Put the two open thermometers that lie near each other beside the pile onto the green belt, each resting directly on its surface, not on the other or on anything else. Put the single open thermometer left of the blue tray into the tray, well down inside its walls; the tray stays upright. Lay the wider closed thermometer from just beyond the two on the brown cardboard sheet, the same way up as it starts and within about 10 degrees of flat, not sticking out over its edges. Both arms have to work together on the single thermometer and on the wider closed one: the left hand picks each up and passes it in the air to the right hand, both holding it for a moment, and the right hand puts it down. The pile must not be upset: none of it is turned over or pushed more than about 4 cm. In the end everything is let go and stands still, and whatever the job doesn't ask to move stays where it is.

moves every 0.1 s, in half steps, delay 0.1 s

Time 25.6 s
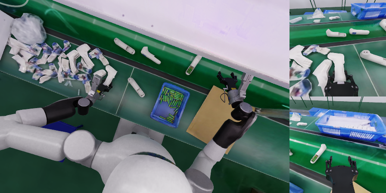C588 R622718290504557582600503493069e587704167 L442746279532572561588500453043e374638221

R435494504491496500494 L551426527504522497490
R418492506489494499500 L566420529504532497490
R399484511488492498500 L586422530505540498490
R388484510487492500500 L599430528505544498490e505506530
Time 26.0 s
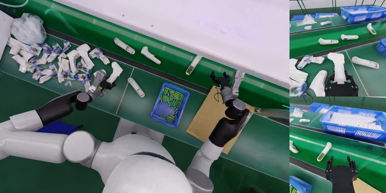C588 R609718291502563577600502495062e586705169 L452734283543572554578500438043e373637216

R382480512487490500500 L610444523504540497490
R391486505482492495500e605422515 L613460513503534499490
R385488502477492492500e595418539 L622472506504528497490
R362490499474490493500e567428565 L627476504504522497490
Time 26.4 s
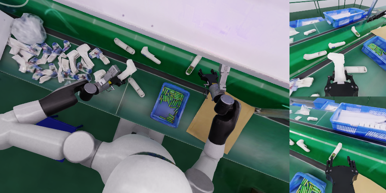C588 R592714293498567575600504499062e592701171 L469726285554572543562500421043e374639224

R353490499472490492500e536442585 L627482500501518498490
R351490499475488491500e505460600 L630482499502518496490
R350488508477486492500e481470608 L628482498504518497490
R356484518482486495500e467472607 L628482498503518499490
